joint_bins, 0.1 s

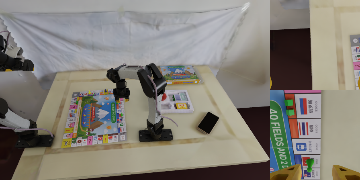R joints 41 97 69 -63 0 37, 222 -155 85, -1 -1 -100, 7 -100 1, 32. L joints 12 76 99 -83 7 11, 275 390 328, 52 0 -85, -1 -100 0, 94. Camera -437 -198 863, 70 -4 -72, -5 -100 1

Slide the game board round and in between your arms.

128 130 122 138 128 128 83 128 128 128 128 128 128 255
